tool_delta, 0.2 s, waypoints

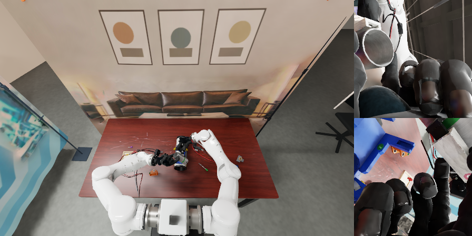R 5 1011 489, -31 7 -95, 71 -65 -28, 18, tips -50 -138 167, -22 -161 157, -30 -151 102, -14 -149 95, -3 -130 70. L -23 985 465, 82 13 55, 52 -56 -64, 43, tips -33 126 204, -16 173 194, -1 133 118, 2 131 100, 14 126 83. Camera 1282, -1 77 63, 100 2 0

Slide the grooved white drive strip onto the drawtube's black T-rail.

R504502499500506502493t500500500i499498501l500500500 L501499501500500500495t500500500i499502501r500500500l500500500
